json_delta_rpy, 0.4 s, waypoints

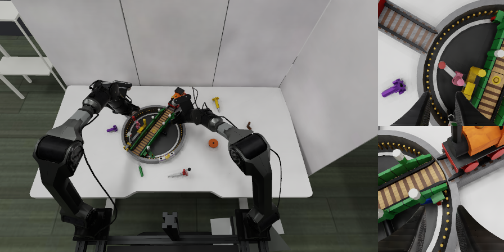R 447 -8 93, 49 44 -75, 54 -83 -12, 29. L 414 215 157, 24 -7 -97, -18 -98 2, 23. Camera -106 -36 939, 51 -2 -86, 1 -100 3

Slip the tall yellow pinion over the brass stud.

{"right": {"position": {"x": 6.1, "y": -13.5, "z": -24.2}, "rotation": {"roll": -11.6, "pitch": 4.7, "yaw": -4.6}, "grip": 0.30}, "left": {"position": {"x": -93.7, "y": 25.7, "z": 128.2}, "rotation": {"roll": -4.7, "pitch": -22.8, "yaw": 0.4}}}
